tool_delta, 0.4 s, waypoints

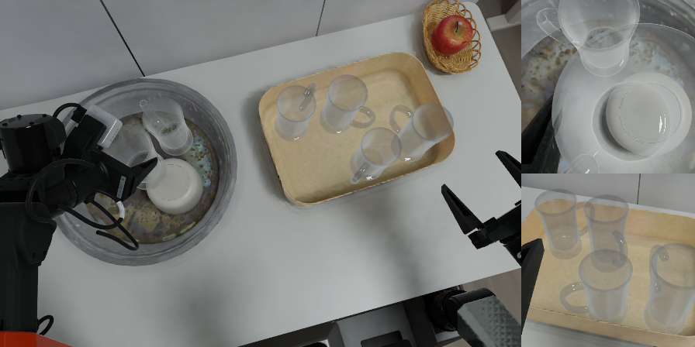R 298 553 137, -49 14 86, 87 0 49, 91. L -202 621 195, 35 73 58, 86 -2 -51, 71. Camera 839, 0 97 25, 100 0 0

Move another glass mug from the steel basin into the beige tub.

R500500500500500500501 L576650547489512505459
